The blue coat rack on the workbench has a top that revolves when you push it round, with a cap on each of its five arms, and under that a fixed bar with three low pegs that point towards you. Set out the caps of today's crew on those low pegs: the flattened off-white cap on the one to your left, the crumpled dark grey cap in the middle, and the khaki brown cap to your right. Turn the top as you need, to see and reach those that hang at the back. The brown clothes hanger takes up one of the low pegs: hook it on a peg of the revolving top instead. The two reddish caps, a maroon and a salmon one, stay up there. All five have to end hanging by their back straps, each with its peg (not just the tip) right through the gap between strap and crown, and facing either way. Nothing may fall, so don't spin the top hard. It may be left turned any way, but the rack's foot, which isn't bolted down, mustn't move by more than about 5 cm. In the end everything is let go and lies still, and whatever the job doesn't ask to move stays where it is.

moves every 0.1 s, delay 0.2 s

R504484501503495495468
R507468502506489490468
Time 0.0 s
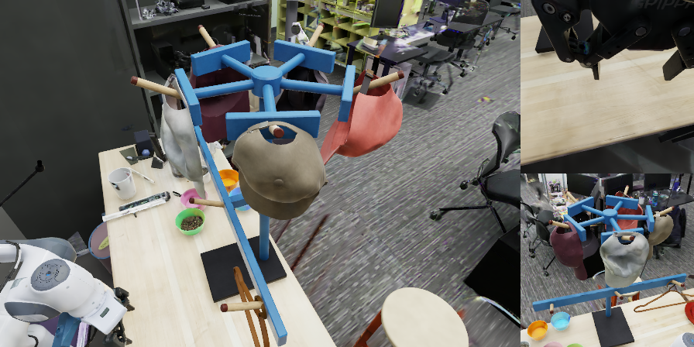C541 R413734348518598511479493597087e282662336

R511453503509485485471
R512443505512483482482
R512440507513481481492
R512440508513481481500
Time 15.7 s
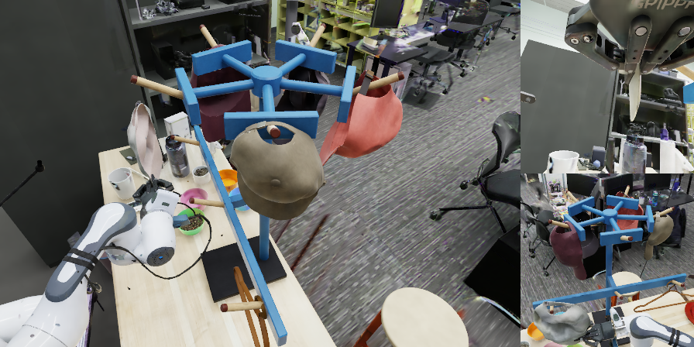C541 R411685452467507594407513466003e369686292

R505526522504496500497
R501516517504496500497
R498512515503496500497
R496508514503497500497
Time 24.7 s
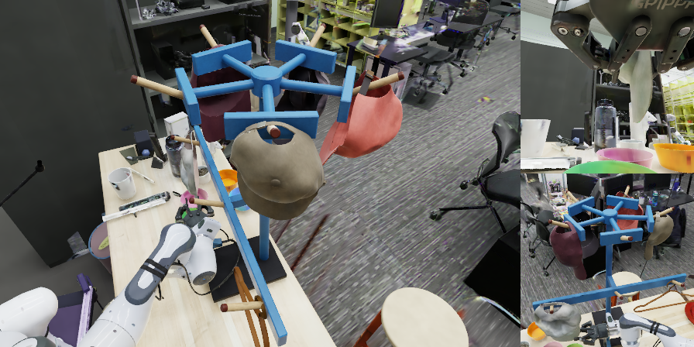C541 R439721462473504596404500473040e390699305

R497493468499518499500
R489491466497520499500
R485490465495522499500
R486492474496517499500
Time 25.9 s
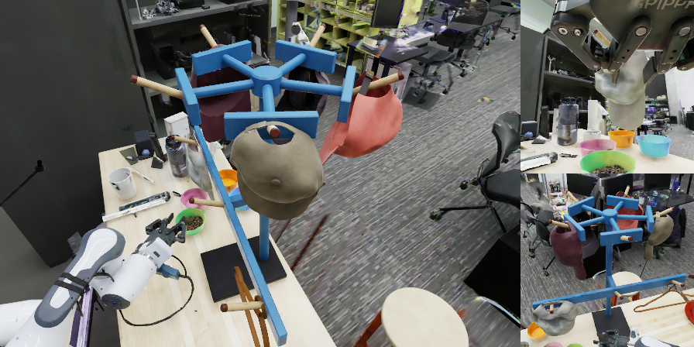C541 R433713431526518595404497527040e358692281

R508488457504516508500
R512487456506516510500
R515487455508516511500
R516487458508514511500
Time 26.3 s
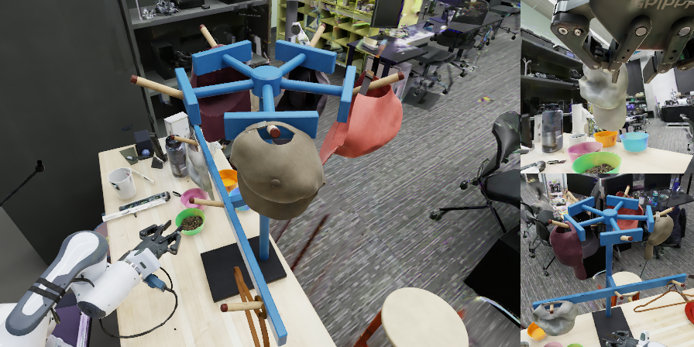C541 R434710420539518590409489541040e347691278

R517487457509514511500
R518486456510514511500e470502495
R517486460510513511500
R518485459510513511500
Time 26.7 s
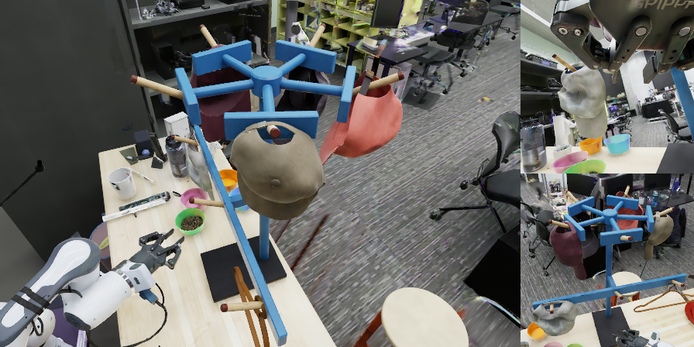C541 R439707407549518585418476552040e337690276

R519484458510513511500
R520484460510512511500
R521483459510512511500
R523484458510512512500
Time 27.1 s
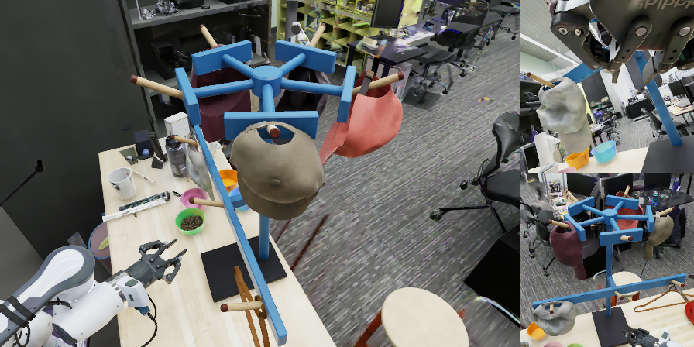C541 R444704395558516580429463559040e328690275

R523486461508512512500e470469522
R525486460508512512500e471463528
R526487459507513513500
R526488462507512512500
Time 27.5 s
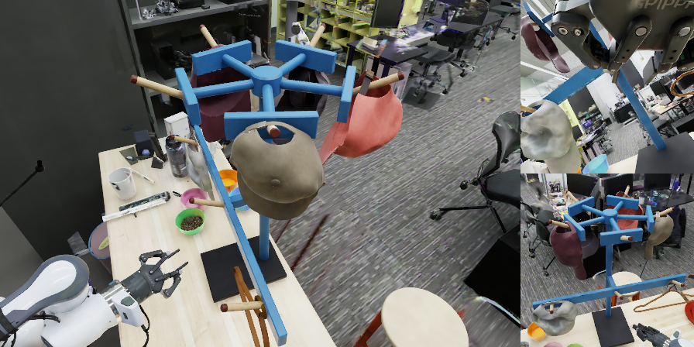C541 R449700383565515575441449562040e318686278

R527488460507513513500e480461537
R527488460507513513500
R526488462507512512500
R527487460507513512500
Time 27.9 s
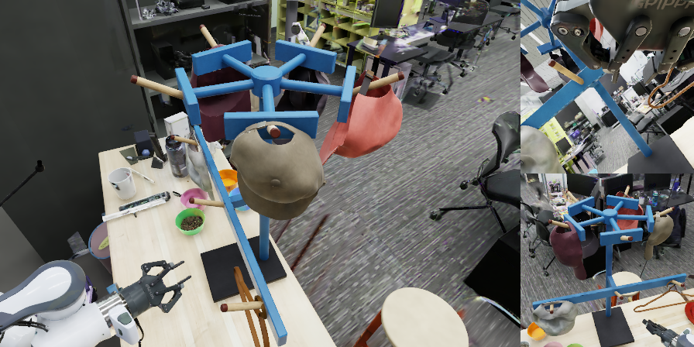C541 R454697371572517568455437563040e309678286

R528487458507513513500
R526487461507512512500
R527487459506513512500
R528487458507513513500
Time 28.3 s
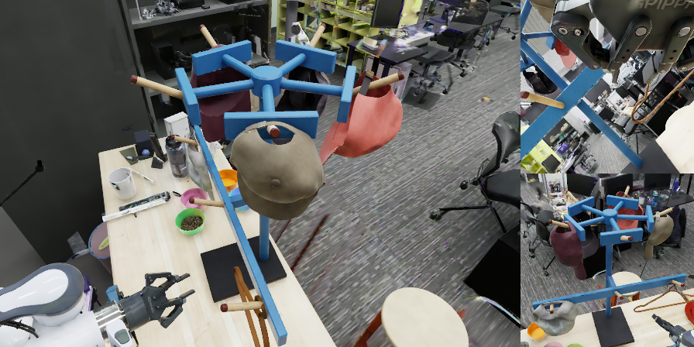C541 R459694359577520561470427561040e305670295

R526487460506512512500
R528487459506512512500
R528487460506512512500
R527487463506512511500
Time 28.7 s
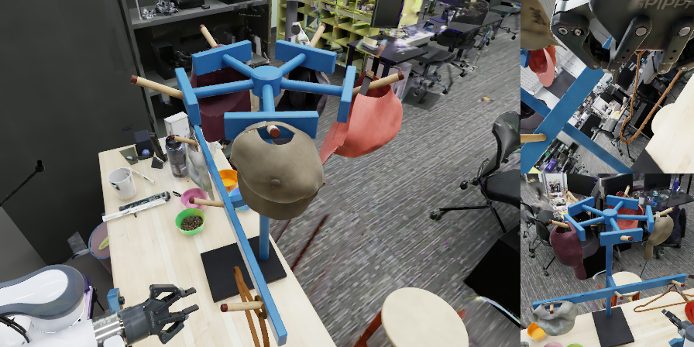C541 R465691348581525553487419557040e303662306

R523489472504509508500
R524493485502506505500
R524496495501504503500
R524497500501502502500
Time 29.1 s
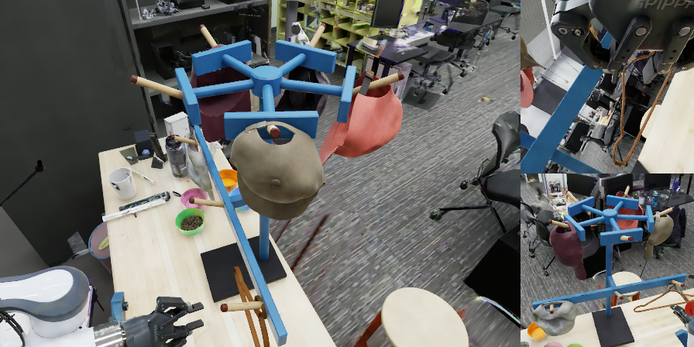C541 R470690338584530546501415553040e305657314

R523496501
R522494501
R521493500502502499500
R519492500
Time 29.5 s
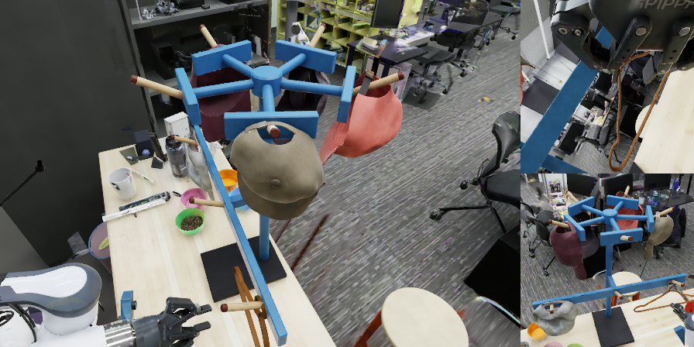C541 R475692338583533545505415553040e310655317

R519492499
R518492498
R516491497
R513491497500502498500
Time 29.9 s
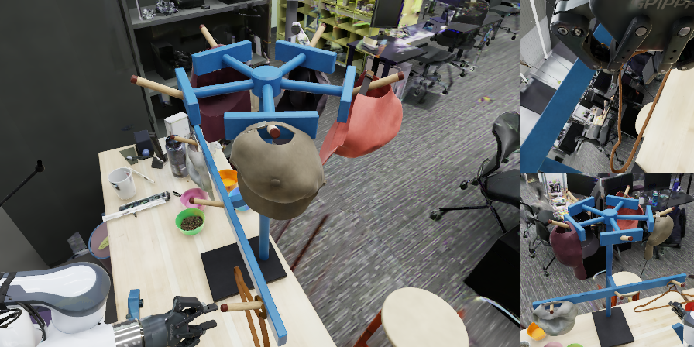C541 R478692339583533545506415552040e314654317

R511490496500502498500
R509490496500502498500
R509490496500502498500
R508490496500502498500
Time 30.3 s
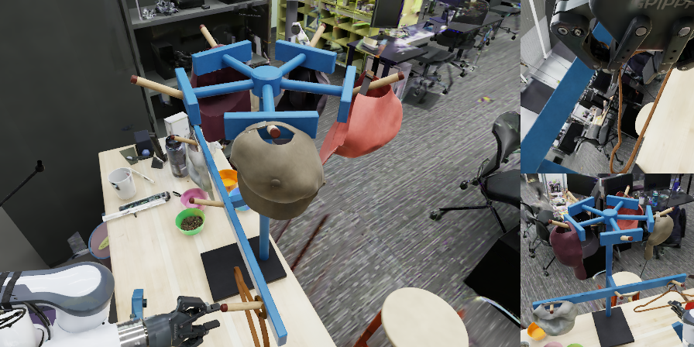C541 R479693340583534545507415552040e316653318

R507491497
R505495498
R503498499
hold
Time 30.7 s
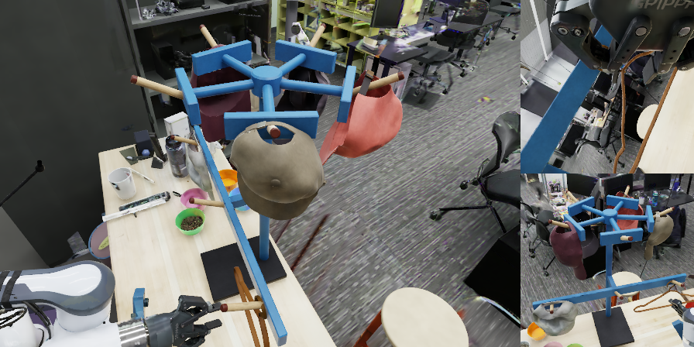C541 R481691339583533544506414551040e316653318

hold
hold
hold
hold
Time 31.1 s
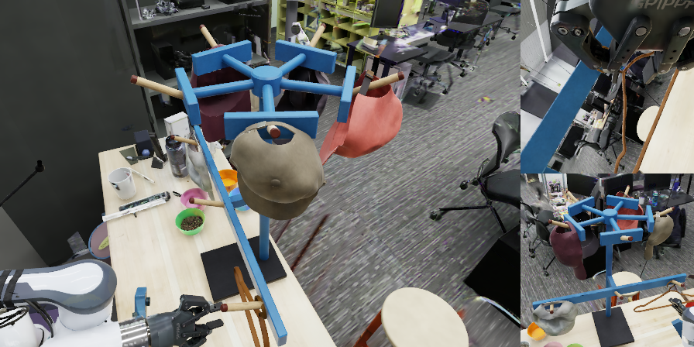C541 R482690339584532543506415552040e317653318

hold
R508504504
R517507509501499500500
R526510512
R531512514
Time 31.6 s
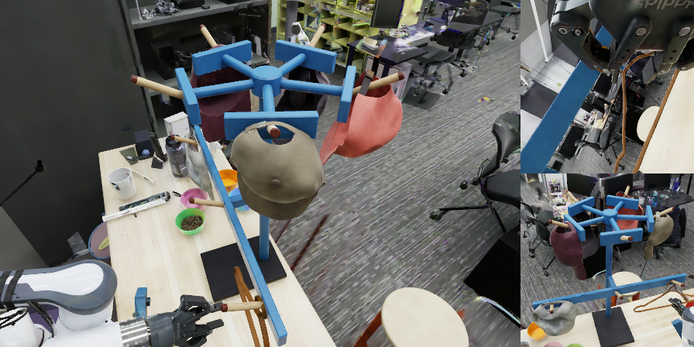C541 R482691339584532544506414551040e318653318

R534512514500500500500
R534511513
R533509511500501500500
R529507509
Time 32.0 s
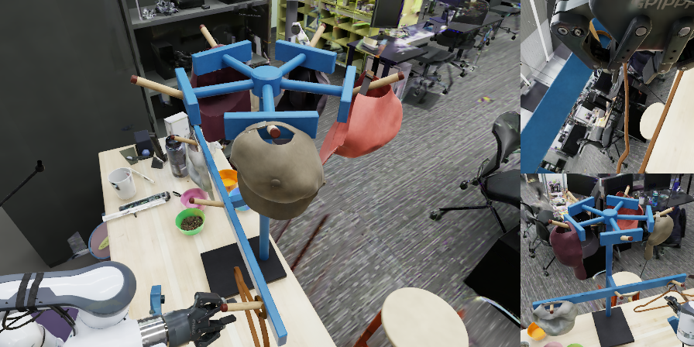C541 R490695344583531546505413550040e327652319

R525505508500500500500
R518502505
R515501505
R513500504
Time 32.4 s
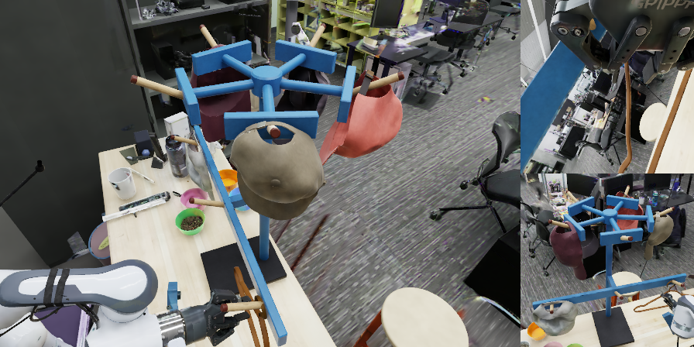C541 R497698347584532544506414550040e336651323

R511501505
R511502505502498500500
R510502505
R510502505
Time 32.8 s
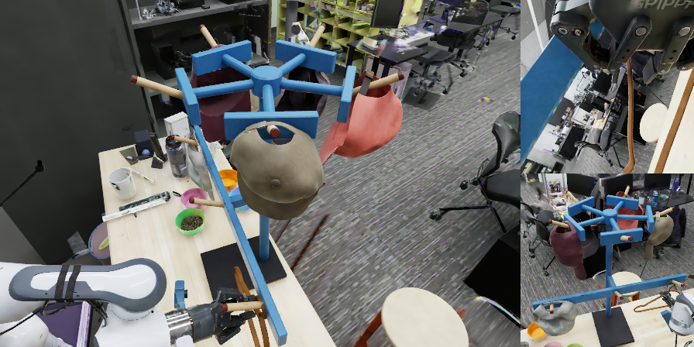C541 R501699348584532544506414550040e339650327

R509501504
R507500503
R504500502
R503499502
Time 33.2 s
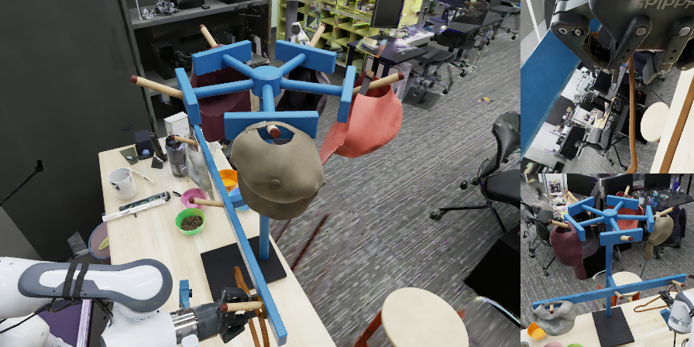C541 R503699349584531544506413549040e342650330

R501499502
R501499502502498500460
R500499501502498500460
R500500500501499500463
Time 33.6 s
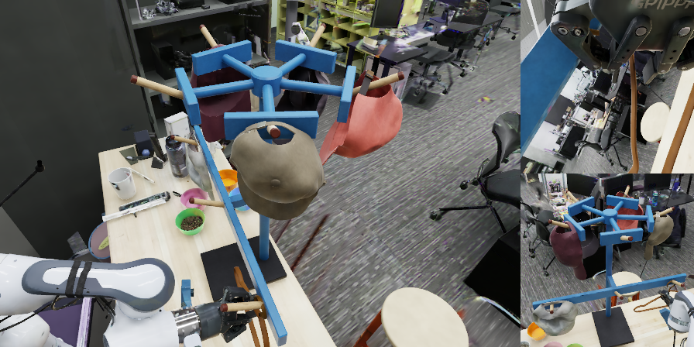C541 R504699350584531545506413550038e342650332

R500500500501500500473
R500500500500500500483
R500500501500500500493
R500500500500500500493
